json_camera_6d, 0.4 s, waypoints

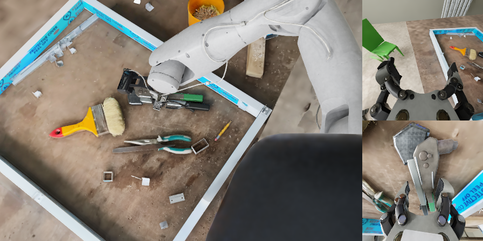R -66 -71 1002, -15 22 96, 27 -93 26, 69. L -366 368 600, -68 -56 48, 70 -69 19, 121. Camera 945, 0 -32 -95
{"right": {"position": [-0.066, -0.071, 1.002], "rotation": [-0.950, -0.302, -0.082, 0.273, -0.927, 0.256], "gripper": 0.069}, "left": {"position": [-0.366, 0.368, 0.600], "rotation": [-0.222, -0.463, -0.858, 0.699, -0.689, 0.191], "gripper": 0.121}}

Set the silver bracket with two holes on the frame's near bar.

{"right": {"position": [-0.066, -0.082, 0.968], "rotation": [-0.950, -0.301, -0.081, 0.273, -0.927, 0.256], "gripper": 0.066}, "left": {"position": [-0.366, 0.368, 0.600], "rotation": [-0.222, -0.463, -0.858, 0.699, -0.689, 0.191], "gripper": 0.121}}
